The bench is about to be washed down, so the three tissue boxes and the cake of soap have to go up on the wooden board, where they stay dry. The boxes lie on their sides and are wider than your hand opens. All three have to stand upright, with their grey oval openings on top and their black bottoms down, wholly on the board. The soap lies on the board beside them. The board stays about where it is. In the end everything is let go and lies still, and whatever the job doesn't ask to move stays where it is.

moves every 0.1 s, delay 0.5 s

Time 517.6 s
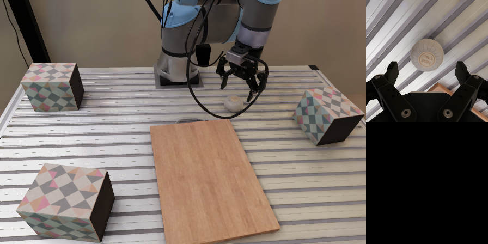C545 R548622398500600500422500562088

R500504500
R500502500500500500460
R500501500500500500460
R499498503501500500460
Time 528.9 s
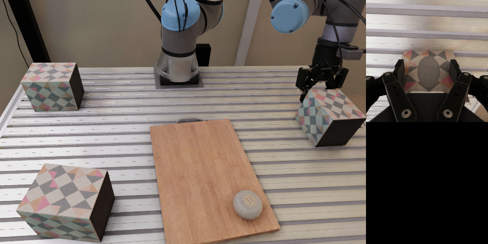C545 R609618392502597474400500491071

R508499431499566500500
R500499430499566500500
R489499431500566500500
R481499432500566500500
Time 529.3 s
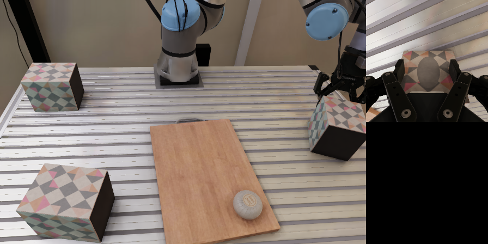C545 R618619381490597476407500536071

R466499445500552500500
R454499458500539500500
R443499471500524500500
R436499480500514500500
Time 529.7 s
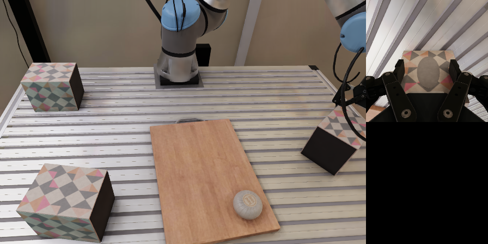C545 R620619364479597484440500580071

R432499487500507500500
R430499489500503500500
R435499495500496500500
R440498500500490500500
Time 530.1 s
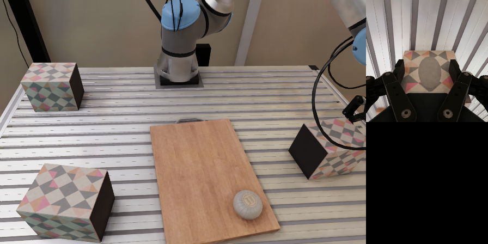C545 R613619351475597495481500598071

R450494501500490500500
R458489500500492500500
R465478498500495500500
R471468496
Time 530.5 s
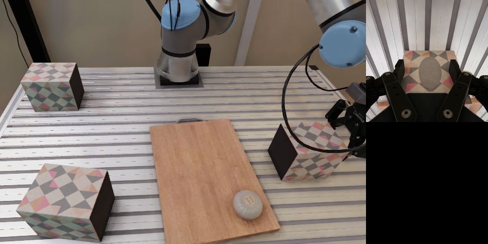C545 R597619347474597497490500599071

R472461495
R472456495
R468457494
R465458493
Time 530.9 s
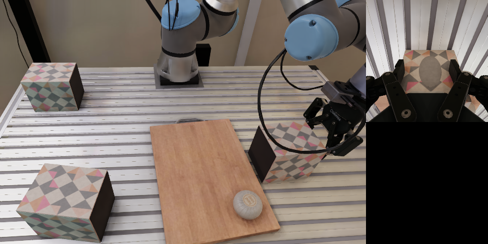C545 R584617347474597496482500598071

R461463491
R457467490
R454474490
R451479490
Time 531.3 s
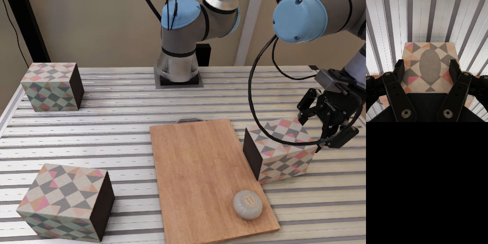C545 R578610346474597495481500598071

R451484491
R452487491
R456491492
R461494492
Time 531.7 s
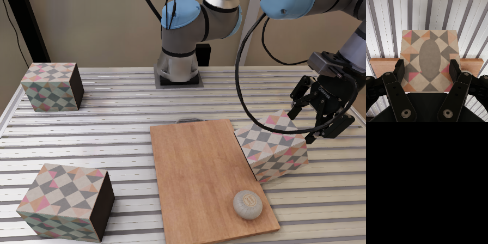C545 R569601344474597495481500598071

R465496493
R468498494
R470500494
R472500494
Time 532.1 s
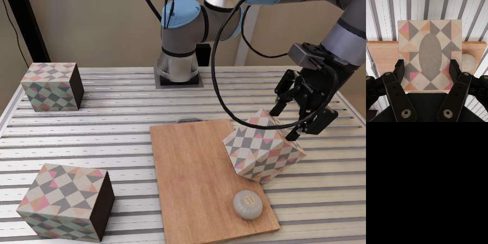C545 R557597342474597495481500598071

R479500495
R486500497
R492500498
R496499499
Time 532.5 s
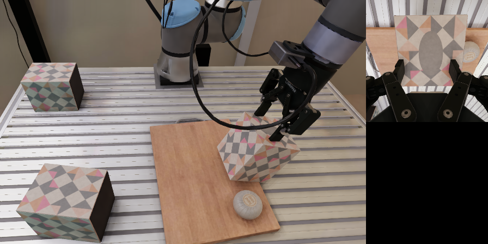C545 R549596340474597495481500598071

R498499499
hold
hold
hold
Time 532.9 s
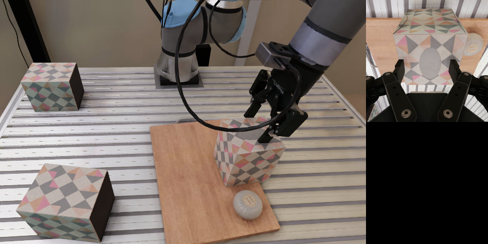C545 R543596339474597495481500598071

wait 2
R510497499
R519494499
R537494502
R552495506
R557500508
R557504510
R543518508
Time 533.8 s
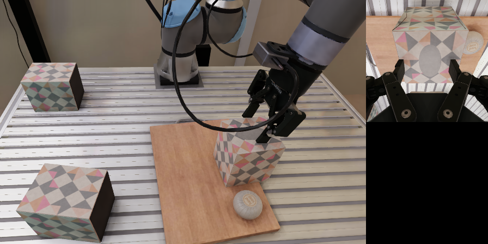C545 R543596339474597495481500598071

R530530506
R516545503
R506556501
R497553500
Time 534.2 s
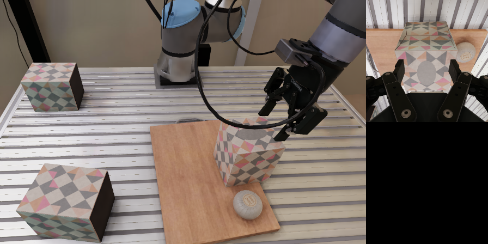C545 R555594340474597495481500598071

R491546500
R484532499
R478520499
R473511500
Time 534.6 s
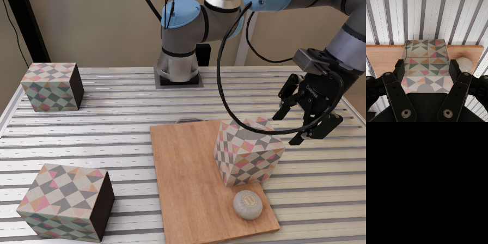C545 R561600341474597495481500598071

R470506500
R470503501
R470501501
R477501501
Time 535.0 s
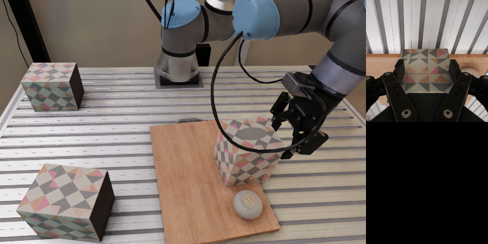C545 R559612340474597495481500598071

R485501501
R491501501
R496501501
R498500501
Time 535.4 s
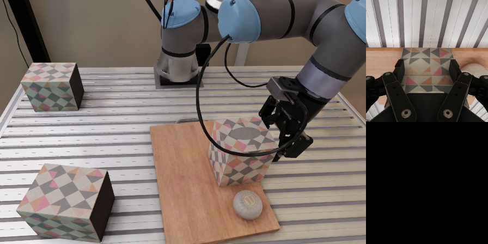C545 R553613340475597495481500598071

hold
hold
hold
hold
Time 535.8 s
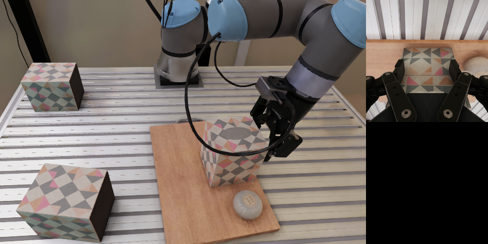C545 R549613341474597495481500598071

R507493502
R513485503
R517470503
R518457503
R511446503
R504440503500500499500
R488445506500501498500
R474452510500501496500
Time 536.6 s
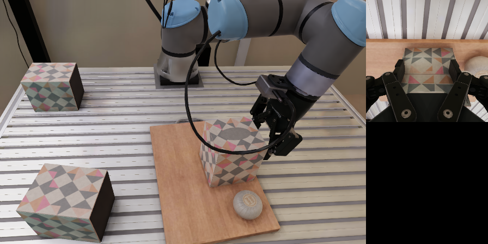C545 R550611341474597495481500598071

R451466516500501494500
R433478522501501493500
R417489528501501492500
R406495531501502491500
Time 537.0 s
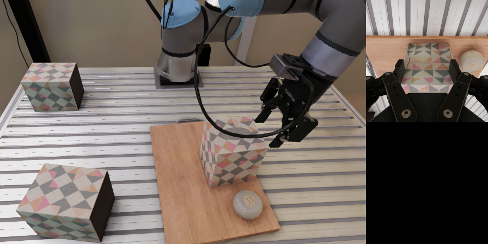C545 R552600342474597495481500598071

R400499534501502491500
R397500535501502490500
R396502535501502490500
R396504536501502490500
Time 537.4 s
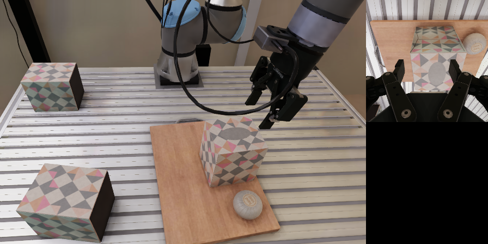C545 R542591345478598496482500598071

R396506536501502490500
R396508536501501490500
R395509536501501490500
R395509536501501490500
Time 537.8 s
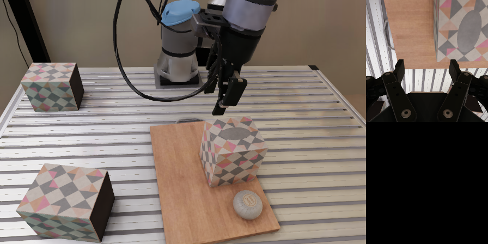C545 R518590353486599497483500599071

R395509536501502490500
R395509536501502490500
R394509536501502490500
R393509535501502490500
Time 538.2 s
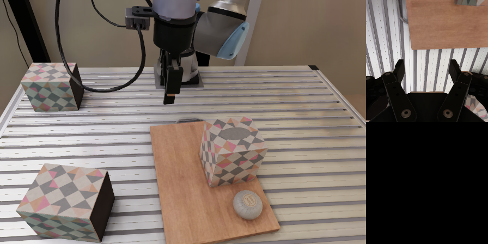C545 R492591362494600498485501599071

R393509535501502490500
R393509535501502490500
R393510536501502491500
R393510536501502491500
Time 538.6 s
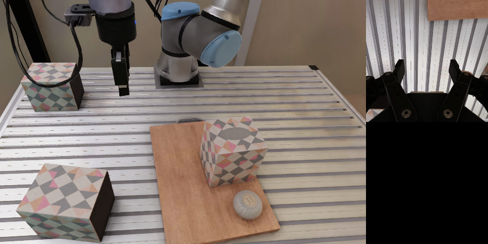C545 R467593370502600500486500599071

R392510536501502491500
R392510536501501490500
R397510534501501491500
R403510532501501491500
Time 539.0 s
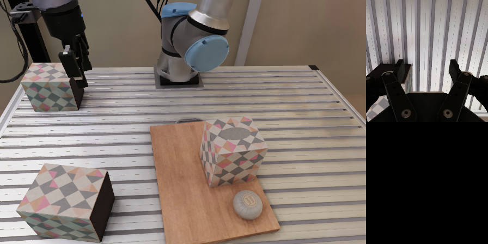C545 R439596380511599501488500599071

R420509527501501493500
R435507522501501494500
R456505514501501496500
R473503509
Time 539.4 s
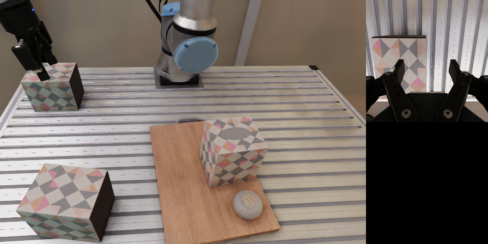C545 R416597387518598501489500599071

R485502504
R493501502
R496501501
R498501500
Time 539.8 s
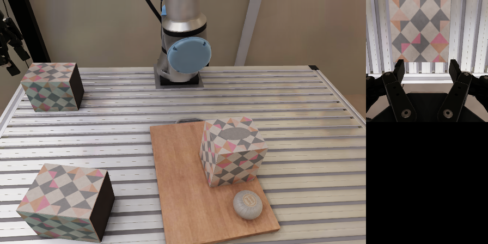C545 R396599394524597502490500600071

hold
hold
hold
hold
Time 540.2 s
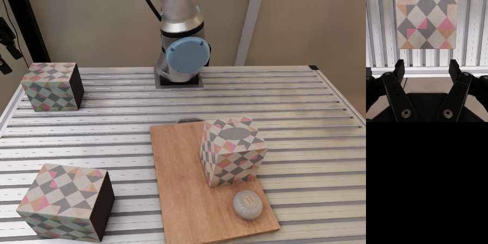C545 R391600396526597502491500600071

hold
R501510500
R501520500
R501538500
R501553500
R504554500
R507551500
R513537503499503500500
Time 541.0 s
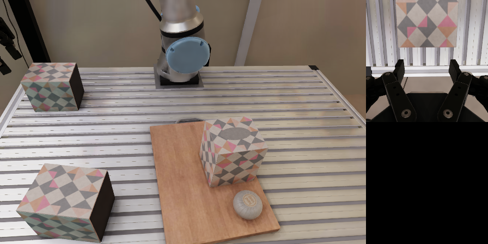C545 R391601396526597503491500600071

R518524506499506500500
R524513513500515500500
R527506519500524500500
R535502525500537500500
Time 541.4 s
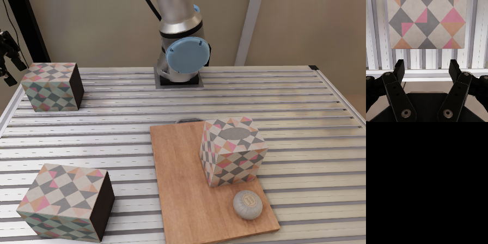C545 R391611396526597502491500600071

R542501530500547500500
R551500529500554500500
R556500527500558500500
R561500519500560500500
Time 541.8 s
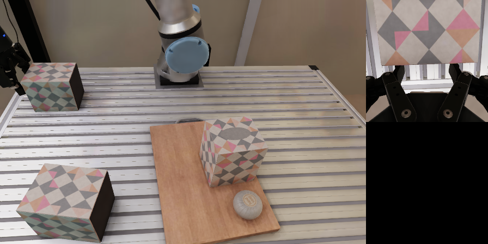C545 R395618397526597501496500600071

R564500513500561500500
R563500501500558500500
R562500492500555500500
R554501476499540500500
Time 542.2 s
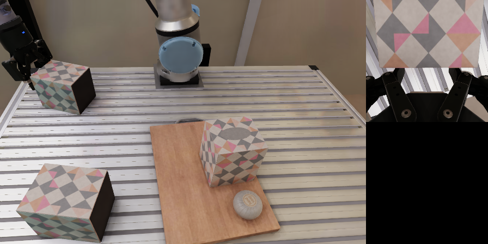C545 R404619404525597492531500595071

R546501462499527500500
R540501452499515500500
R536500445500508500500
R532500441500501500500
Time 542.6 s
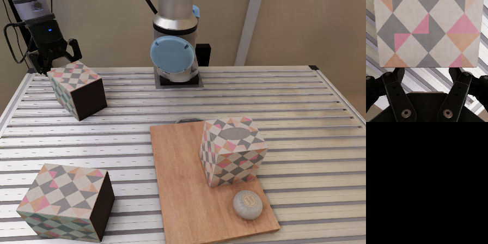C545 R419618407518597482573500569071

R529500440500497500500
R519500438500481500500
R510500437500467500500
R504499435500454500500
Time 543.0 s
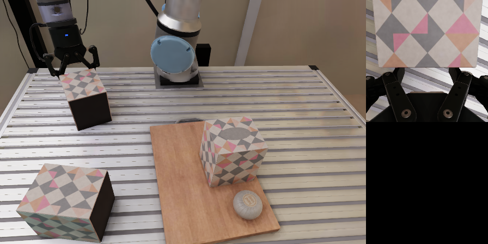C545 R431618400512597477588500547071

R503500434500446500500
R508500434500442500500
R514500434500440500500
R522500437500439500500
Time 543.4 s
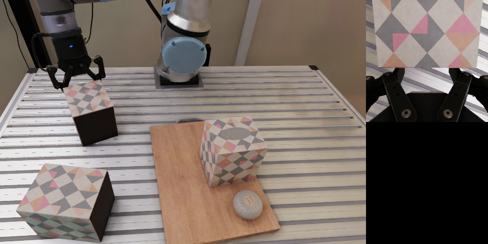C545 R437618384514597478585500552071

R529500440500438500500
R535500446500440500500
R539500452500443500500
R538500467500457500500
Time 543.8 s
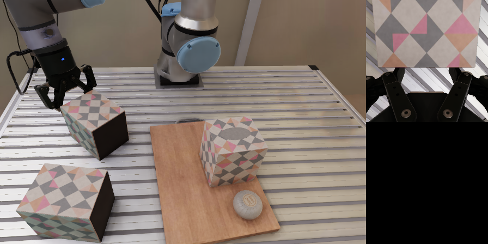C545 R438618370521597485559500581071

R536500481500472500500
R527500491500484500500
R518500497500492500500
R511500500500496500500
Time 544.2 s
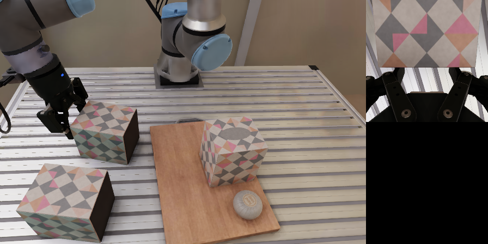C545 R444618355525597497512500599071

R506500500
R503500500
hold
hold
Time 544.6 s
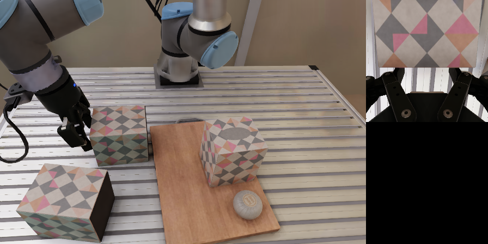C545 R452618349525597504484500599071

hold
hold
hold
hold
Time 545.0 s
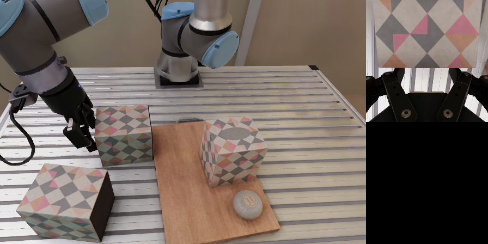C545 R454618349525597505481500598071

R503491501
R507482502
R513471503
R517463504
R522459504
R525458505
R530460505
R534463506
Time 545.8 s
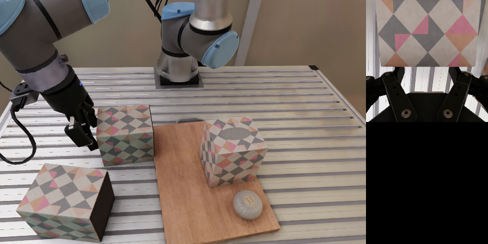C545 R455617349525597505481500598071

R539468507
R543473508
R546479509
R547484510
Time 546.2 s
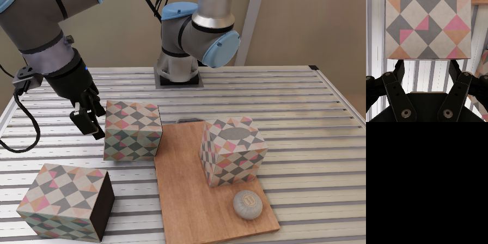C545 R459608350525597505481500598071

R547487510
R545490509
R541493508
R537496507
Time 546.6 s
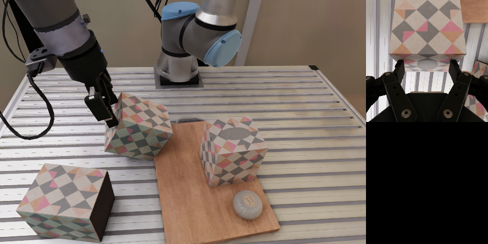C545 R469599352525597505481500598071

R533499507
R530501506
R528502506
R527502505
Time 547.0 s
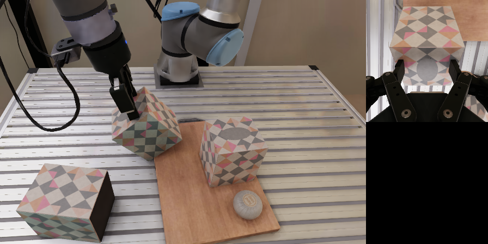C545 R479596354525597505481500598071

R520501504
R513501502
R507500501
R504500500
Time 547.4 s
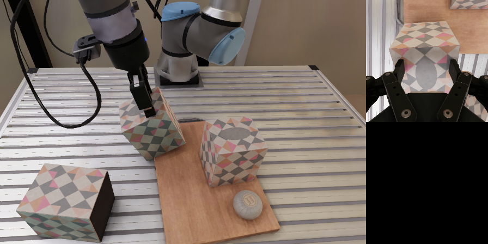C545 R487595356525597505481500598071

hold
hold
hold
hold
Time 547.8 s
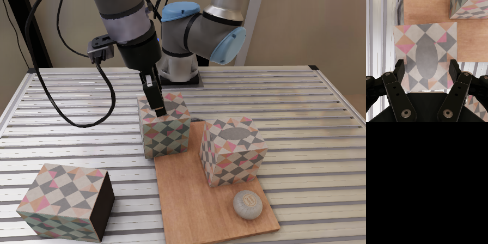C545 R492596357525597505481500598071

hold
R490498498
R480495496
R460494492
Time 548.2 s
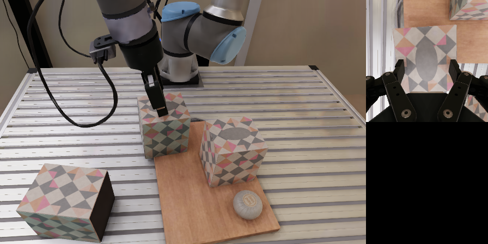C545 R493596357525597505481500598071

R443494488
R439499488
R440504489
R455519492
R469533495
R484546497
R495557500
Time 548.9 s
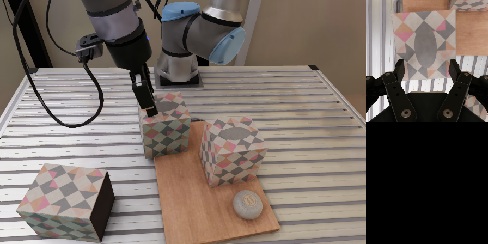C545 R486595355525597504481500598071

R505551502
R511542503
R519528505
R524517506
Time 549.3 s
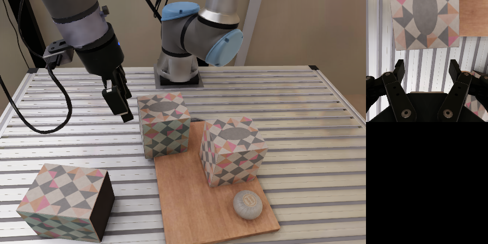C545 R474598353525597504481500598071

R528509507
R530504507
R530501507
R530500507
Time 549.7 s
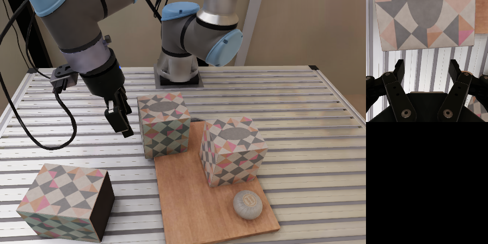C545 R474610353525597504481500598071

R523500505
R515500504
R509500502
R504500501
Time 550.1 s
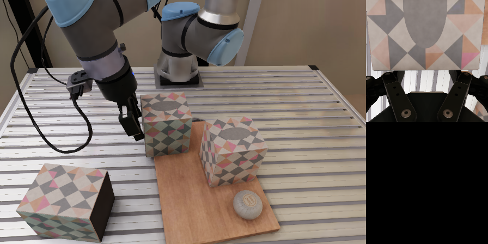C545 R482613354525597505481500598071

hold
hold
hold
hold
